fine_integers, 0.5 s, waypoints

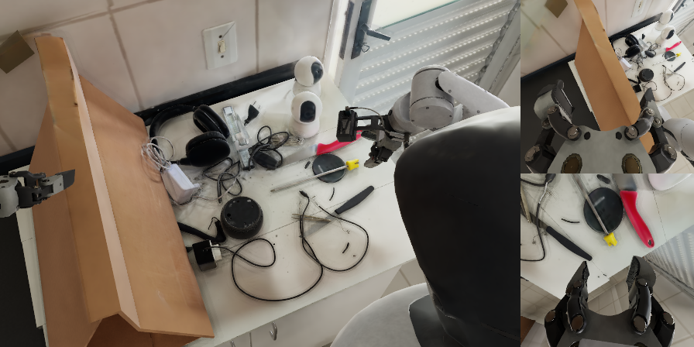R 497 -204 94, 26 20 -95, 85 -51 13, 68. L 455 441 415, 73 -31 -61, -40 -92 -1, 121. Camera -1 261 956, 52 -20 -83, -36 -93 0
49723,-20439,9433,-26433,-15359,-5059,6774,45477,44124,41525,26212,-5538,12859,12060

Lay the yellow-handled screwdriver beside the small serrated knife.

51817,-19236,7827,-24481,-19517,-1321,4792,45477,44124,41525,26212,-5538,12859,12060
